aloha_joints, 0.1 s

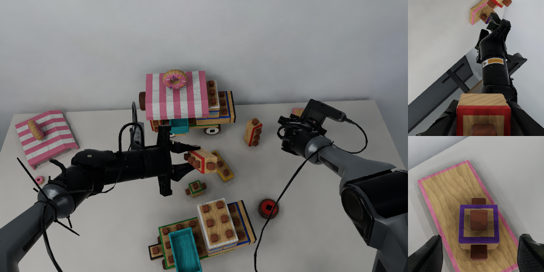R joints 14 119 -74 -68 37 104, 496 -304 64, 57 -43 -70, -60 -80 0, 53. L joints -17 92 -56 -88 44 -21, 338 22 213, 34 -84 -43, 74 -4 67, 31. Camera 14 15 800, 54 -3 -84, -5 -100 0
[-0.303, 1.599, -0.984, -1.536, 0.771, -0.360, 0.31, 0.243, 2.069, -1.290, -1.191, 0.637, 1.808, 0.53]

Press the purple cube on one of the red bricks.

[-0.303, 1.599, -0.984, -1.536, 0.771, -0.360, 0.00, 0.222, 2.120, -1.327, -1.213, 0.620, 1.825, 0.52]
